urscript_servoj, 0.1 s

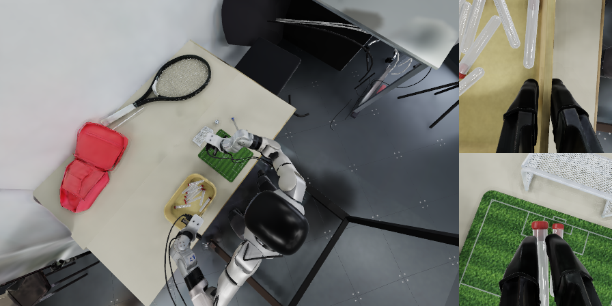R joints -56 -39 18 6 80 73 -34, 371 -115 58, 58 19 -79, 31 -95 0, 10. L joints -3 82 -5 -15 -23 7 -61, 210 190 50, 12 -54 -83, -99 -8 -9, 5. Camera 162 23 880, 15 -19 -97, -79 -61 0
servoj([-0.9827, -0.6849, 0.3054, 0.1039, 1.3892, 1.2780, -0.5882]) # right
rq_move(223) # right
servoj([-0.0528, 1.4334, -0.0934, -0.2597, -0.4081, 0.1278, -1.0702]) # left
rq_move(239) # left

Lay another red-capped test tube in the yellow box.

servoj([-1.0255, -0.6348, 0.2765, 0.1278, 1.4758, 1.3268, -0.7176]) # right
rq_move(255) # right
rq_move(255) # left
